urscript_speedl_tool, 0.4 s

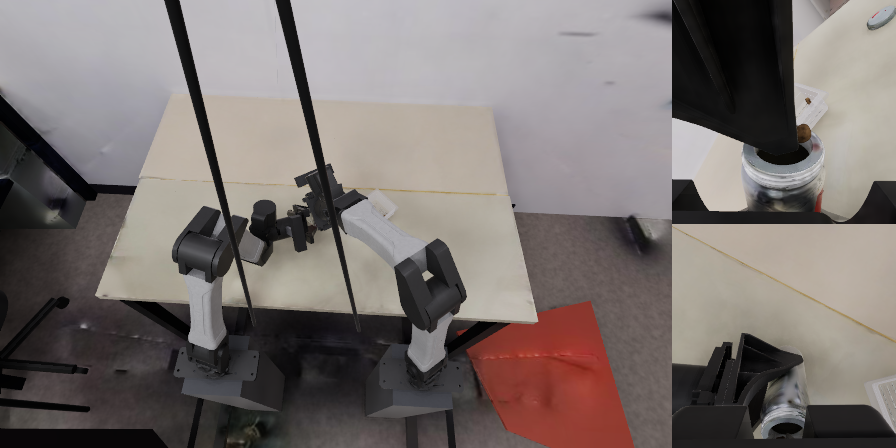R -26 859 488, -28 81 52, 88 0 47, 7. L -48 930 552, 89 22 41, 15 69 -71, 44. Camera 996, 1 87 49, 100 -1 0

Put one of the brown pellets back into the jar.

speedl(in_tool([-0.001, 0.000, 0.016, 0.00, 0.00, 0.00]), a=5) # right
rq_move(255) # right
speedl(in_tool([0.000, 0.000, 0.000, 0.00, 0.00, 0.00]), a=5) # left
rq_move(255) # left
